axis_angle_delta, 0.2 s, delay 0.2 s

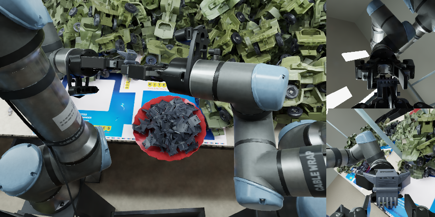R 229 107 332, 33 88 -33, 59 -47 -65, 52. L 245 133 329, -28 -90 34, 61 -44 -66, 6. Camera -118 -10 731, 53 7 -85, 12 -99 -1

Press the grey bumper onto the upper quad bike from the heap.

right position: 0.1 0.2 0.0; rotation: 0.68 -0.01 -0.73 0.3; gripper: 5.2
left position: 0.0 0.0 0.0; gripper: 0.0
